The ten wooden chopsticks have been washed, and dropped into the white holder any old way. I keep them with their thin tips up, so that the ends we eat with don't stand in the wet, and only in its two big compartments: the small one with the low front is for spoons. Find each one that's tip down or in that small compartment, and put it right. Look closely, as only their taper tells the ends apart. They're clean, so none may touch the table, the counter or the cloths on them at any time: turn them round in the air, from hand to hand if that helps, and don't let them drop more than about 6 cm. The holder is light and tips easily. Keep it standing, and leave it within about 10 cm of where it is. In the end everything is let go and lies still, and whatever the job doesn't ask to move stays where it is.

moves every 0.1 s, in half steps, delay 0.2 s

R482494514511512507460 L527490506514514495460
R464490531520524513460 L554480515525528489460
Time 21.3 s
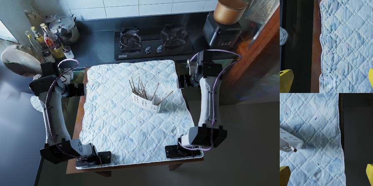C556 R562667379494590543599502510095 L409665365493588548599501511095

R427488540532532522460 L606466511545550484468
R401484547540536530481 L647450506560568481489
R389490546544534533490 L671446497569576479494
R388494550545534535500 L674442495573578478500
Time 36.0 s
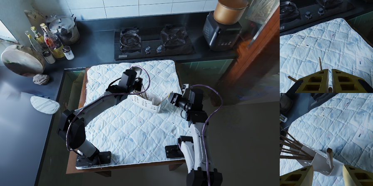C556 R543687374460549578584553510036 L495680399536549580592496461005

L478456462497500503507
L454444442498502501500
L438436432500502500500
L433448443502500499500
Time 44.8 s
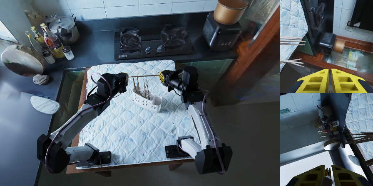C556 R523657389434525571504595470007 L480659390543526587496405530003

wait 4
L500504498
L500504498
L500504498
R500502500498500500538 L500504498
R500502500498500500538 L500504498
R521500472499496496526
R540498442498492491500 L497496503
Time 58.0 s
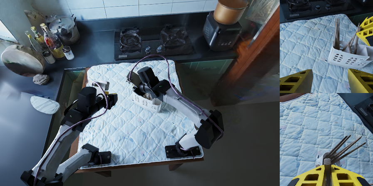C556 R488673384447564556552471581005 L461667365540547579592478467044

R479390493482498523496 L524456520477474425500
R485396501478502532496 L525452518479474423500
R494400509472506539496 L525448518481474424500
R519410525465514551496 L525446518481474424500
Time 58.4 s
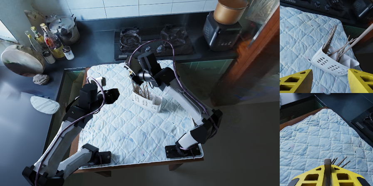C556 R485650386439556556556480581005 L464665368543546578583446485044

R535416535461520563496 L526450520479476423500
R558436542455528572496 L524452520478474425500
R568448545453530577496 L526450519479476423500
R575460540457532580496 L526450519480476426500
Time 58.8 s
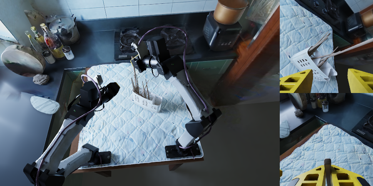C556 R490633393432546557567506574005 L466662371546539580560420505044

R579468531460532581496 L522450520480474426500
R579476514462532582496 L522454520481474430500
R576480508466534582496 L520456519481476434500
R571498496466536584496 L517462516486480445500
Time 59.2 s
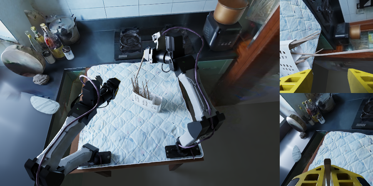C556 R505632402432536564572548550005 L470658374548533581529407521044

R566512491466538582496 L513466513488484456500
R558526479464540582496 L511468507495488470500
R553532473466542582496 L507474504498494481500
R546544461465546580496 L506474501502496490500
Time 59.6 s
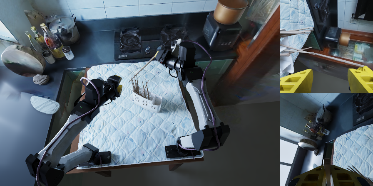C556 R519638402437527573556581519005 L473657377548529583504405531044

R540554454465550578496 L502476500503498495500
R524552450470544567496 L502478500
R510550449477538556496 L502478499
R495532460487522538496 L502478499
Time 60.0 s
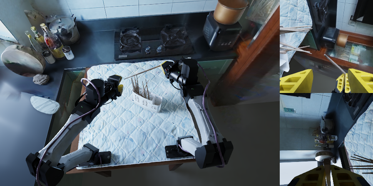C556 R525647396445523580528596492005 L474656377548528583499406533044

R491524469493512521496 L502480499
R495510486500508510496 L500488500
R499506496503506505496 L500496500
R502504500503504503496
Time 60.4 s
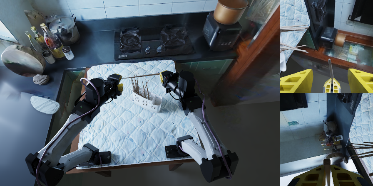C556 R524654387450522584505597477005 L474654377548526584498405531044

R502502500506504501496
R502502500506502499496
R502502500506502499496
hold
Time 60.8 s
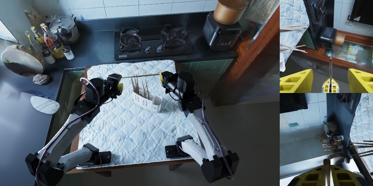C556 R524655387451522584502597476005 L474653377548526584497405531044

hold
R499496498
hold
hold
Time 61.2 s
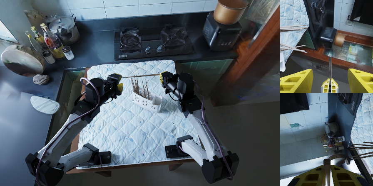C556 R524655387451520585502598478005 L474653377548526584497405531044

R500504500
R500504500
hold
hold
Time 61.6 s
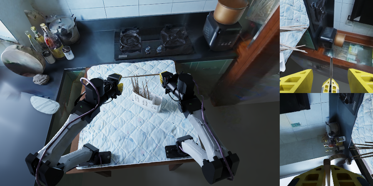C556 R524655387451519585502598479005 L474653377548526584497405531044

hold
L508502516502500499500
L515502532503500497500
L522508546
L525506551
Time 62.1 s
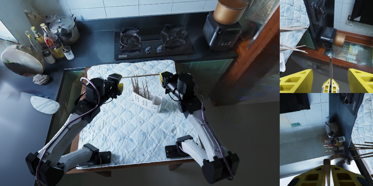C556 R524655387451519585502598479006 L475654378548526584498405531044

L520498539505500495500
L514490528505500495500
L507484514507500496460
L502482509507500496460
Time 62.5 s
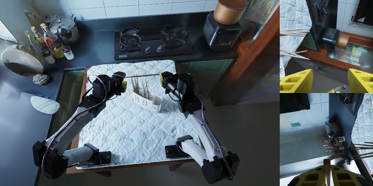C556 R524655387451519585502598479006 L478659385548529583498406534044

L501484504505500497477
L500494502
R502496500 L500494502
L500494502
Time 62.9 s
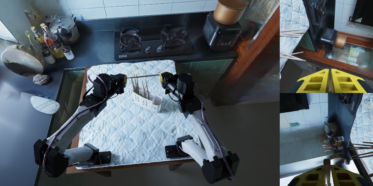C556 R524656387451520585503598479005 L479657386547527584497405532003

L500494502
L501494502
R498496500 L502494500
L502494500
L502496500
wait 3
R500498500500500500539
R500498500500500500539
R515498473498498500527
R527498445494498499500 L498504500
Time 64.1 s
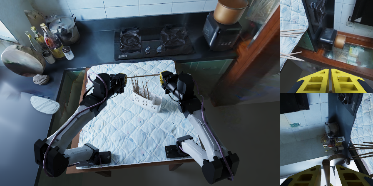C556 R524655387452520585502598479030 L479656386548526584497405531003

R529496427496494499500 L502510499504510517498
R524498425494492499500 L507514497509520533498
R504498466486478499500 L513508505517532557498
R490494500480466499500 L511504513523540577498
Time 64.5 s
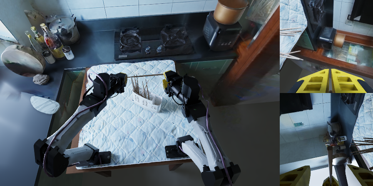C556 R527652381452517586501598481044 L479656386549525584497405530003

R489512528475466500500 L514500518527546588498
R488534534477466501500 L517504516527548595498
R487538511484472500500 L522508509527548597498
R489520495492480498500 L525514506524548598498
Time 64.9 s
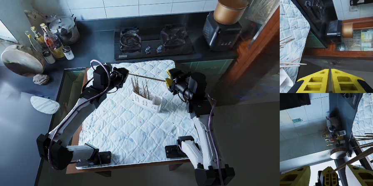C556 R530649381444521580500597475044 L482651390555530578532406513003

R487504487499486498500 L529518501524546598498
R491494486502490499500 L531520497524546598498
R494496488502494499500 L537524492524546598498
R496498491 L533528491524546600498
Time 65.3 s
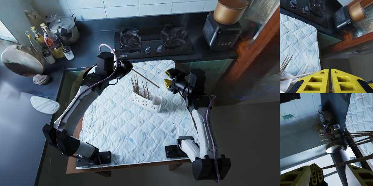C556 R529654383438526574502595468044 L486646394556539573564424491003

R497498493 L538522495527542595498
R499500496 L544518498530538589498
L539542493521528567498
L527568488510518545498
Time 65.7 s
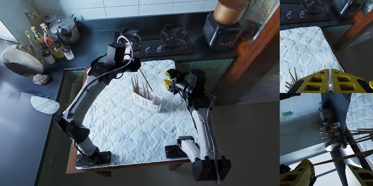C556 R529653382436525573503595469044 L496642395556549567583458463003

L504572491499508531498
L493548496497502520498
L488512499504498511498
L488506497504498509498
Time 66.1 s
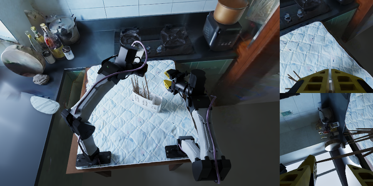C556 R529654382436526573503595469044 L504648394552557563583481448003

L490506498503498507498
L491506496503498507498
L493506496
L493502494
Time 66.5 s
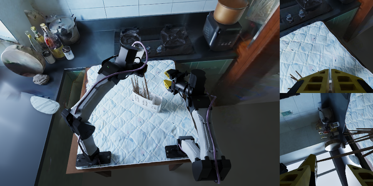C556 R529654382436526573503595469044 L503649394551557564584484448003

L495496495
L495494495
L497498495
L500502498
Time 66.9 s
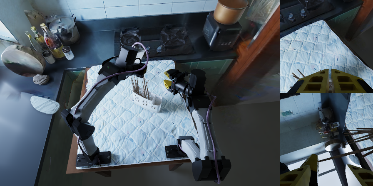C556 R529654382436526573503595469044 L503650394549558565585486448003

L502504500
L502504500
L501504502
L502504500
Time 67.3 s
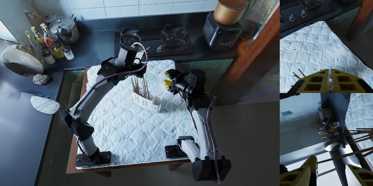C556 R529654382436526573503595469044 L502649394549558565585486448003

L502504500
L502504500
L501504502
L501504502
L503514513503484497498
L505524524506468493498
L514554518508474492498
L519566508511484488498
L512572501511492488498
L510564500514494485498
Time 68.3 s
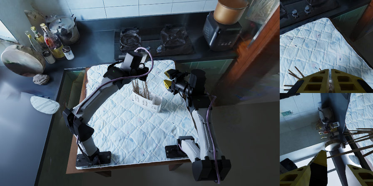C556 R529654382436526573503595469044 L505659394543560568588488455003

L511560498513496487498
L511564496511496488498
L507550496506496491498
L503538495503498495498
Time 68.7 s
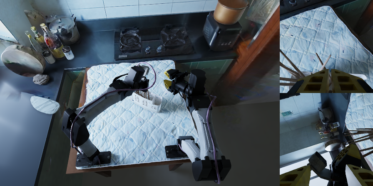C556 R529654382436526573503595469044 L505677392541561567589488456003

L500508498503498495516
L498492500505498495516
L484470480498498500513
L471456456493498503500
